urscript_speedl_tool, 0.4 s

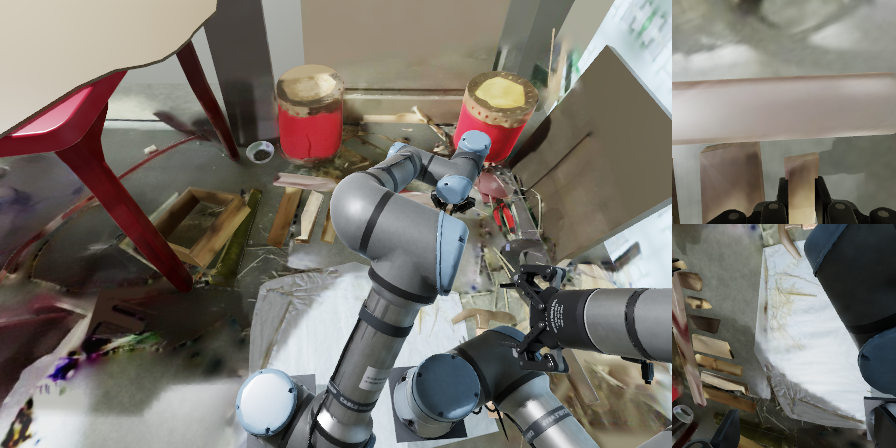R 259 573 194, -32 88 35, -14 32 -94, 88. L 338 957 663, 1 100 0, 96 -1 -28, 20. Camera 1006, -2 84 55, 100 2 0

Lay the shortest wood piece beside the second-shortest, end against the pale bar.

speedl(in_tool([0.000, 0.000, 0.000, 0.00, 0.00, 0.00]), a=5) # right
rq_move(0) # right
speedl(in_tool([0.000, -0.001, -0.001, 0.02, 0.00, -0.01]), a=5) # left
rq_move(255) # left
